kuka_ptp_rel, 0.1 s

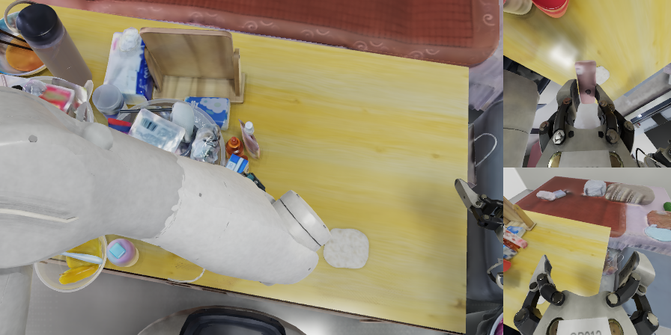R joints -107 -58 119 -127 -43 -16 48, 456 -342 237, 92 26 -29, 28 -96 1, 126. L joints -34 -96 41 -108 -166 13 30, 328 -50 132, 24 -13 -96, 75 -60 27, 28. Camera 172 2 890, 33 6 -94, 17 -98 0

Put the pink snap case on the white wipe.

L: PTP_REL {A1 4.76, A2 -1.13, A3 -1.55, A4 1.37, A5 2.64, A6 -2.62, A7 2.76}
L: GRIP(0.0)
